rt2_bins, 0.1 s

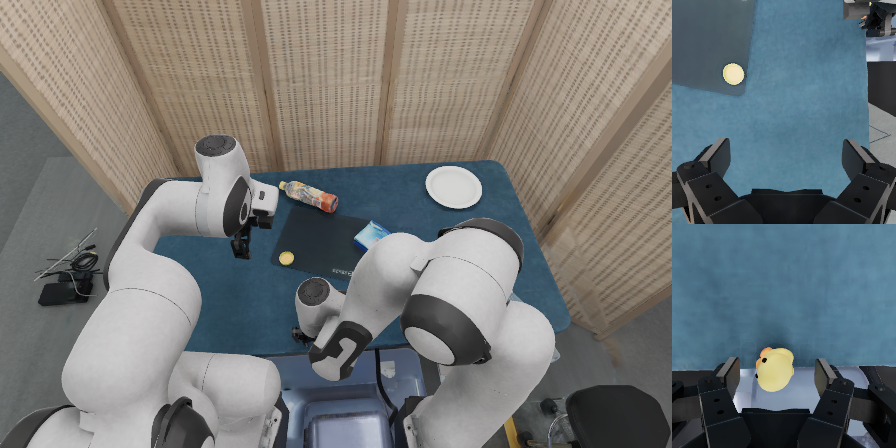R 191 73 37, 0 0 -100, 8 -100 0, 59. L 338 243 324, 4 0 -100, -100 2 -4, 85. Camera -165 7 1128, 57 3 -82, 5 -100 0

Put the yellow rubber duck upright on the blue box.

0 128 128 128 128 128 128 78 128 128 128 128 128 128 0
